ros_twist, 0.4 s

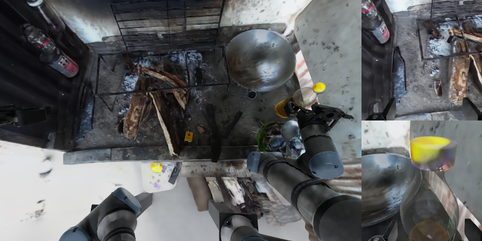R 537 -518 173, 87 -22 -44, -22 -97 4, 88. L 371 338 434, 50 2 -87, -1 -100 -3, 88. Camera 239 -52 813, 29 4 -95, 5 -100 -3

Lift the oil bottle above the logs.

right_twist: {linear: {x: 0.007, y: -0.001, z: -0.003}, angular: {x: 0.00, y: 0.00, z: 0.00}}
right_gripper: {position: 0.088}
left_twist: {linear: {x: 0.000, y: 0.000, z: 0.000}, angular: {x: 0.00, y: 0.00, z: 0.00}}
left_gripper: {position: 0.088}
